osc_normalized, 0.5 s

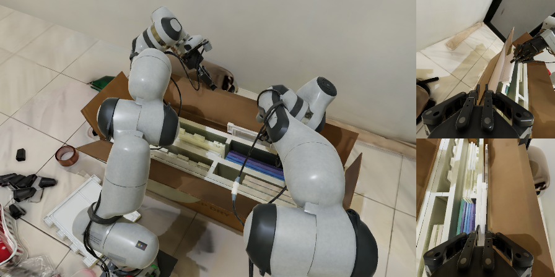R 554 -16 387, 2 39 -92, 100 4 3, 17. L 669 243 423, -10 -71 -70, -76 -40 52, 17. Camera -109 -115 1282, 52 25 -82, 44 -90 0

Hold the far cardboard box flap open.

[0.002, 0.001, -0.091, 0.001, -0.005, -0.004, 1.00, 0.000, 0.000, 0.000, 0.000, 0.000, 0.000, 1.00]
